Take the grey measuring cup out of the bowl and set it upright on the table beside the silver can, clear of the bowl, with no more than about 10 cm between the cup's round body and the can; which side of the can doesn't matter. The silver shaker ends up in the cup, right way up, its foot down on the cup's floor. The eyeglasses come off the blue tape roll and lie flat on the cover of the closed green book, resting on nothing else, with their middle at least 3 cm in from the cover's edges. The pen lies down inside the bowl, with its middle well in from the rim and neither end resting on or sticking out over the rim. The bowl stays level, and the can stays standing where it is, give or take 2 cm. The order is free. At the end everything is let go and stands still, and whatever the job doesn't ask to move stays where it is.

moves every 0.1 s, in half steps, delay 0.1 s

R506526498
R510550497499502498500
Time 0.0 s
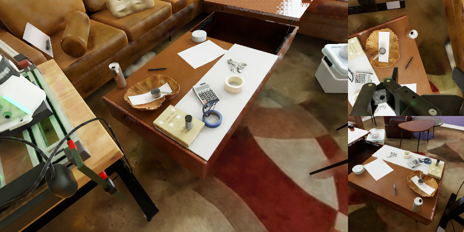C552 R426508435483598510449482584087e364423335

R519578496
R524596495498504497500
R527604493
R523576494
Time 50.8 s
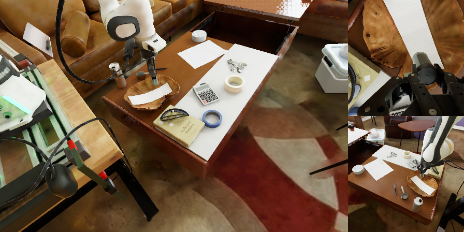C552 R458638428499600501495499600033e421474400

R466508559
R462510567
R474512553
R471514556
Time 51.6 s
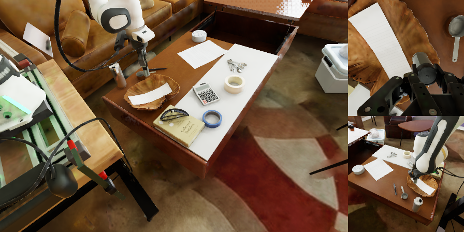C552 R445638448499600500496500600033e408476409

R470516561
R466518569
R477516554
R475526558
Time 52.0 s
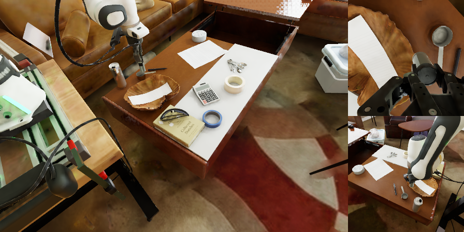C552 R439638457499600500496500600033e401478413

R474534559
R475540560
R480538551
R488546538
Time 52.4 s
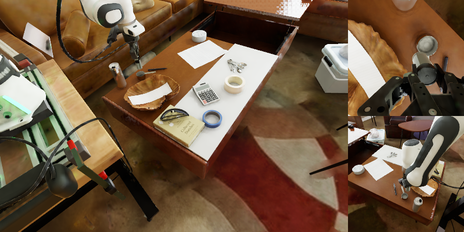C552 R432641466499600500496500600033e396482416

R499552526
R505554516499504498490
R508552511
R510546510
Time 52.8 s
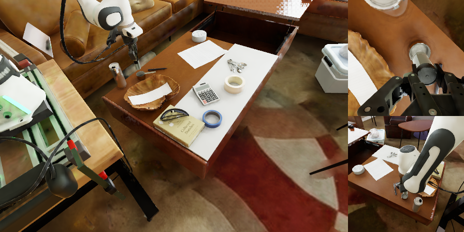C552 R430646469499600500497500600033e394487418

R509536509
R507532507
R508530504
R508532501
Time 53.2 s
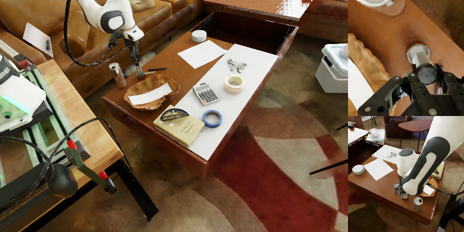C552 R431649471499600500497500600033e394491418

R507534500
R506530498
R506524498
R507518500
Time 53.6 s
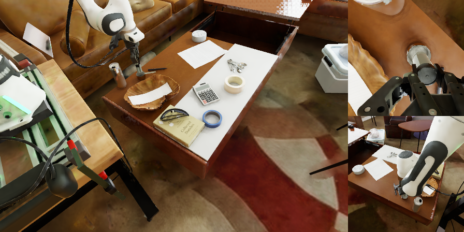C552 R431652471499600500497500600033e394493419

R507514500
R507512500
R506512498
R506510498
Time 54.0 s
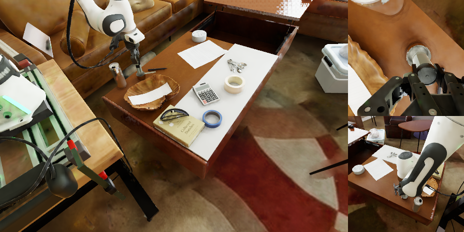C552 R431653471499600500498500600033e394495419

R506506498
R506502498
R504498499
hold
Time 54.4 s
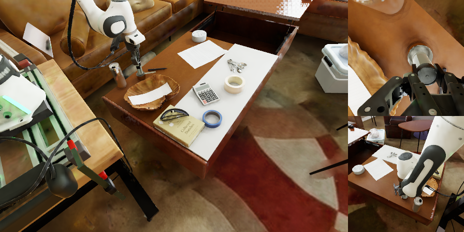C552 R431654470499600499498501600033e394496419

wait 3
R502506503
R505516506
R505526506
R502536503
R501532502
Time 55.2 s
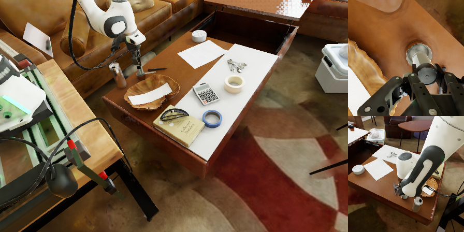C552 R432656471500600500498500600033e395498419

R498532501
R500528503
R500526503
R500524503
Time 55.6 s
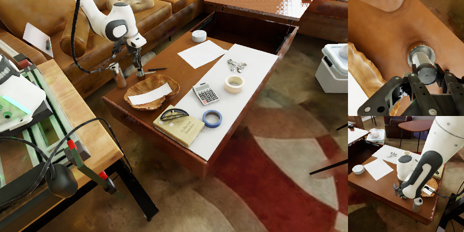C552 R432659470500600499498501600033e395501419

R498524504
R498522504
R498520504
R498518504
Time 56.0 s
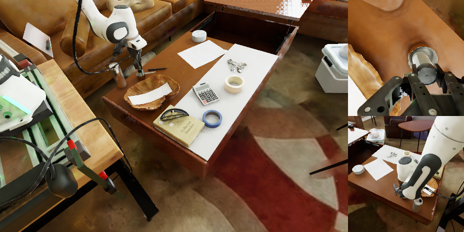C552 R432661470500600499498501600033e395503419

R498516504
R496512505
R498510504
R497510502
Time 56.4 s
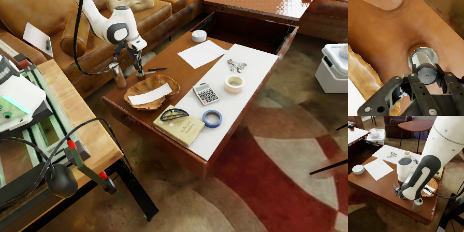C552 R432662470500600499498501600033e395504419

R497510502
R497510502
R497510502
R497510502
R497510502
R496510501
R496510501
R496510501500500500525
R496510501500500500525
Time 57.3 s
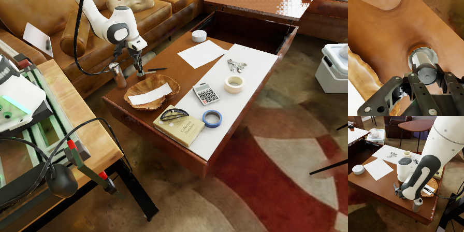C552 R432662471500600500498500600033e395504419

R496510501500500500525
R497508500500500500518
R500502500500500500509
R500496500
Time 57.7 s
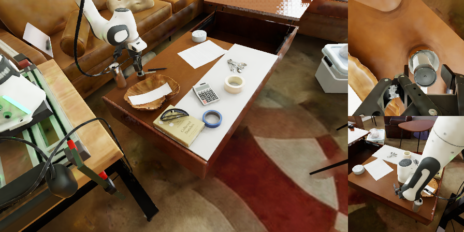C552 R432664470500600500499500600058e395505419

R501492502
R500492500
R499494498
R499494498
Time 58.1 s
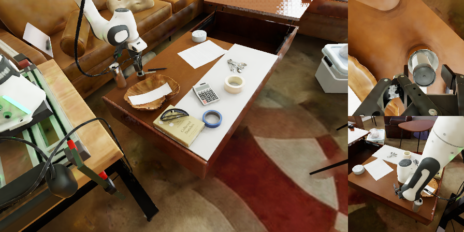C552 R432664471500600500499500600058e395506419

R498494497
R498494497
R498494497
R498494497
R498494497
R496496495
R498498494
R498498494
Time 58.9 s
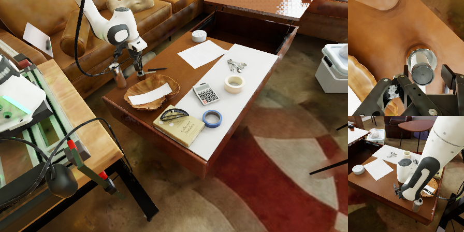C552 R432663471500600500499500600058e395505419

R498498494
hold
hold
hold
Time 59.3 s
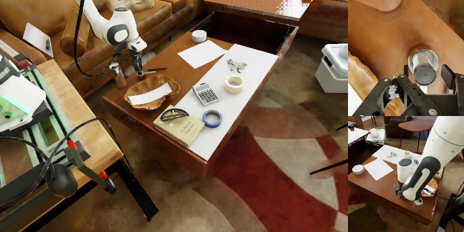C552 R432663470500600500499500600058e395504419

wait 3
R498476497
R497452492
R516420508
R533398525
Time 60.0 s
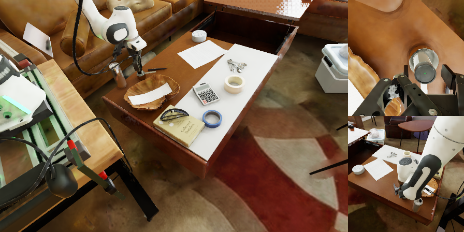C552 R432659471500600500499500600058e396501419

R555418542
R571450547
R577486548
R565510542
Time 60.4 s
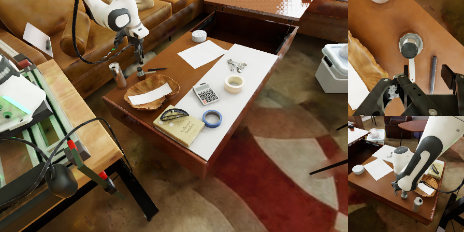C552 R439647477499600500499500600058e397495418

R558528542498498497506
R548538542499498496506
R542542544499498496505
R538540542
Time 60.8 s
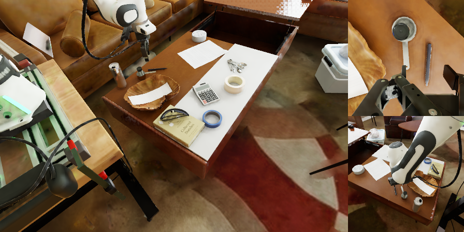C552 R446648481499600500499500600064e400498417

R534536537
R531530532
R526528528
R524526527
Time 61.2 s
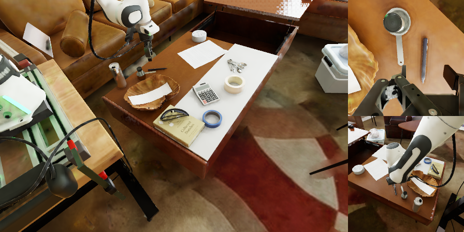C552 R450650484499600500499500600064e402504417

R523526528
R523526525
R519524523
R514522519
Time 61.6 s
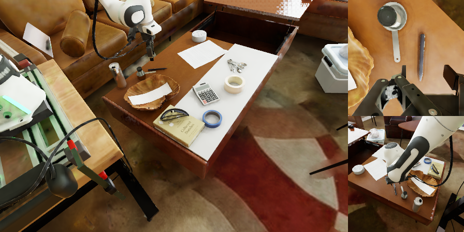C552 R452651485499600500499500600064e402506417

R510520517
R508520514
R507518513
R505518511
